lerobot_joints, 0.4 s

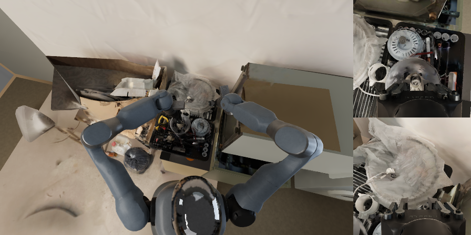R joints -98 -63 50 97 152 -24 13, 610 -214 203, 49 9 -87, 19 -98 0, 40. L joints -57 -63 90 -88 -61 34 54, 487 -1 173, -2 -33 -94, -99 12 -2, 23. Camera 67 55 1201, 40 -2 -92, -4 -100 1
{"right_j1.pos": -98.0, "right_j2.pos": -62.5, "right_j3.pos": 50.0, "right_j4.pos": 97.3, "right_j5.pos": 151.5, "right_j6.pos": -24.5, "right_j7.pos": 13.4, "right_grip.pos": 39, "left_j1.pos": -57.0, "left_j2.pos": -62.6, "left_j3.pos": 89.8, "left_j4.pos": -88.4, "left_j5.pos": -60.7, "left_j6.pos": 34.0, "left_j7.pos": 54.3, "left_grip.pos": 22}

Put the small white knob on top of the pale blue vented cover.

{"right_j1.pos": -98.0, "right_j2.pos": -62.5, "right_j3.pos": 50.0, "right_j4.pos": 97.3, "right_j5.pos": 151.5, "right_j6.pos": -24.5, "right_j7.pos": 13.4, "right_grip.pos": 39, "left_j1.pos": -56.4, "left_j2.pos": -69.8, "left_j3.pos": 89.2, "left_j4.pos": -85.6, "left_j5.pos": -66.0, "left_j6.pos": 37.4, "left_j7.pos": 49.3, "left_grip.pos": 0}
